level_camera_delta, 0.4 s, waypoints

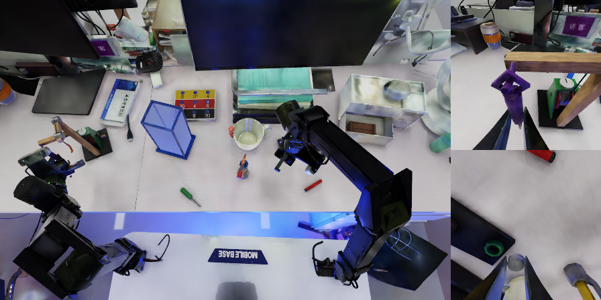R 163 807 314, -3 100 3, -59 0 -81, 21. L -549 744 290, -43 34 84, 89 1 45, 15. Camera 866, -4 92 38, 100 4 0

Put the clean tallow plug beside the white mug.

R456533485501477500479 L500500500500500500485
